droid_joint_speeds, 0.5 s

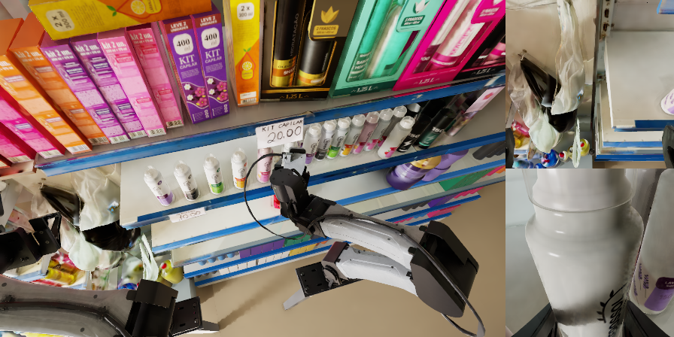R joints 35 60 25 9 50 21, 308 -193 82, 91 -30 -28, -31 -95 -1, 43. L joints 70 65 88 -86 51 56, 190 388 253, 83 0 -56, 1 -100 1, 98. Camera -81 18 707, 53 -14 -84, -25 -97 0

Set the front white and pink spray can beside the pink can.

[0.01, 0.01, 0.00, 0.01, 0.01, 0.01, 1.00, 0.00, 0.00, 0.00, 0.00, 0.00, 0.00, 0.00]
